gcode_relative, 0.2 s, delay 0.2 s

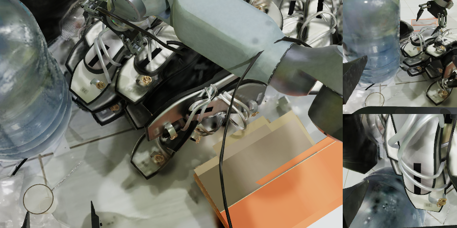R 641 43 221, 26 28 -92, -77 -52 -38, 101. L 292 202 364, 94 -16 -29, -16 -99 2, 101. Camera 114 73 1185, 31 -11 -94, -32 -95 0

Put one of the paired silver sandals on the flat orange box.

T1 G91 G1 X0.3 Y-0.5 Z0.0 A-0.2 B-0.2 C0.1 S101.4
